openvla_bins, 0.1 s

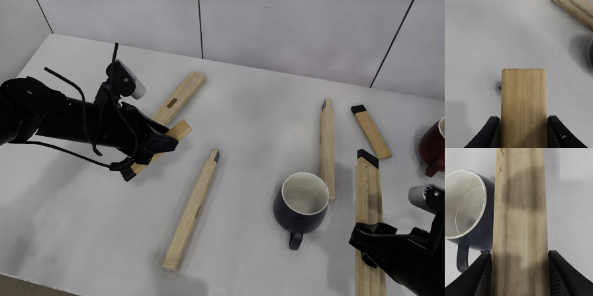R 210 124 508, -17 -11 98, 90 38 20, 34. L -94 -17 597, 70 14 70, 51 57 -64, 28. Camera 625, 0 -55 -83

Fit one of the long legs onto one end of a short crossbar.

121 126 124 129 116 134 0 133 134 122 130 137 134 0
